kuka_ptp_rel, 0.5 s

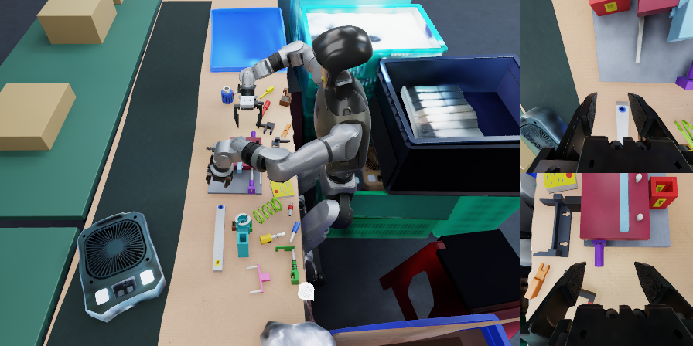R joints -44 -75 50 8 31 4 64, 255 -177 60, 3 57 -82, 100 -6 -1, 69. L joints -94 42 -94 17 -26 36 -50, 360 83 64, 22 -10 -97, -97 12 -23, 44. Camera 260 737 948, -3 -61 -79, -100 5 0

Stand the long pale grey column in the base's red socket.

R: GRIP(69.6)
L: PTP_REL {A1 -1.31, A2 0.60, A3 -3.28, A4 3.28, A5 2.12, A6 -2.07, A7 -5.00}
L: GRIP(44.6)
